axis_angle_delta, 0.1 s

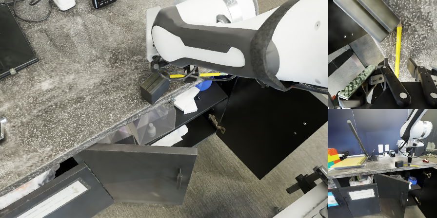R 731 42 18, -3 1 -100, 89 -46 -3, 41. Camera 373 320 679, 40 -23 -89, -50 -87 0

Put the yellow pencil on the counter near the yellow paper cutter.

position: 0.2 0.0 -1.0; rotation: -0.02 -0.85 -0.52 0.5; gripper: 4.2
